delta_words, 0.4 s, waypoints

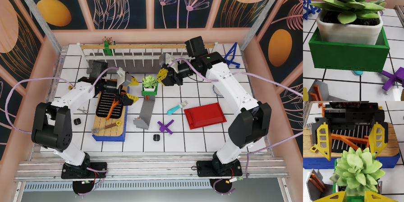R 34 671 478, -87 50 0, 2 2 100, 16. L -72 758 470, 95 32 0, 3 -8 -100, 73. Camera 945, 0 88 48, 100 0 0

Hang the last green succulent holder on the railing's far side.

R right 34 up 44 away 27 tipaway 2 cw 14 tipright 2 close 15 L left 2 up 23 near 1 tipaway 4 cw 1 tipright 2 open 1
